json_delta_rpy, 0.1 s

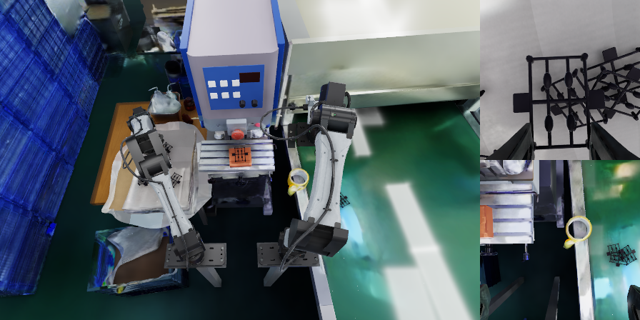R 273 -206 477, 46 0 -89, -1 -100 0, 98. L 448 381 146, 7 9 -99, 97 -25 4, 40. Camera -180 -4 1106, 52 1 -85, -1 -100 -1

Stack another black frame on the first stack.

{"left": {"position": {"x": -18.7, "y": 2.7, "z": -2.8}, "rotation": {"roll": 3.5, "pitch": 0.1, "yaw": 4.2}, "grip": 0.30}}
